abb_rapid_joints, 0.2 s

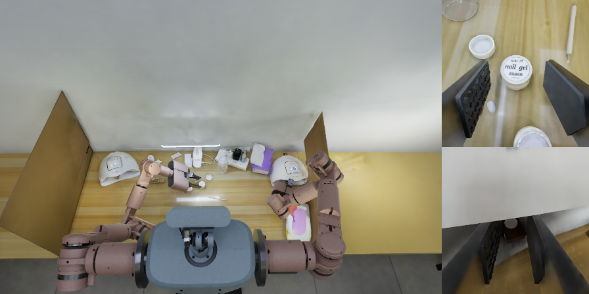R joints -18 73 -46 -100 14 90 144, 486 -456 29, 77 -32 -55, -38 -92 0, 21. L joints -111 -104 110 -88 -34 87 56, 473 46 49, 7 -71 -70, -100 -9 0, 46. Camera -182 -35 1380, 55 -3 -83, -2 -100 2
T_ROB_R: MoveAbsJ [-17.7,73.1,-45.7,-100.2,13.6,89.5,144.0], vmax, fine, tool0;
T_ROB_R: g_MoveTo 21.5;
T_ROB_L: MoveAbsJ [-110.8,-104.2,110.5,-87.6,-33.7,87.5,55.6], vmax, fine, tool0;
T_ROB_L: g_MoveTo 45.7;

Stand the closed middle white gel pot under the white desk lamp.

T_ROB_R: MoveAbsJ [-15.2,71.5,-43.7,-104.7,18.6,90.1,143.9], vmax, fine, tool0;
T_ROB_R: g_MoveTo 15.9;
T_ROB_L: MoveAbsJ [-110.9,-102.9,113.5,-85.0,-34.9,83.6,55.0], vmax, fine, tool0;
T_ROB_L: g_MoveTo 46.0;
